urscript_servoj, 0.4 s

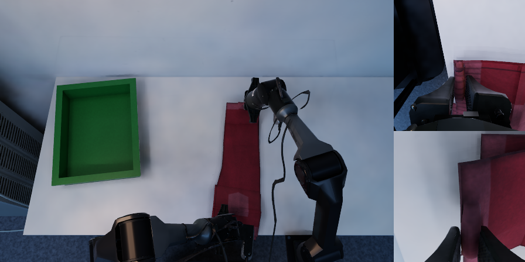R joints 16 122 -101 3 52 109, 478 -140 92, 29 14 -95, -95 9 -29, 11. L joints -79 111 -62 4 45 17, 71 -33 26, 4 1 -100, 99 -16 4, 12. Camera 7 42 1063, 36 -1 -93, -2 -100 0
servoj([0.2838, 2.1350, -1.7546, 0.0493, 0.9143, 1.9103]) # right
rq_move(226) # right
servoj([-1.3775, 1.9291, -1.0850, 0.0693, 0.7787, 0.2968]) # left
rq_move(225) # left

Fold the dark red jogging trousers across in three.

servoj([0.2651, 2.2229, -1.8104, 0.0722, 0.9066, 1.8812]) # right
rq_move(255) # right
servoj([-1.3767, 1.9313, -1.0867, 0.0688, 0.7772, 0.2968]) # left
rq_move(255) # left
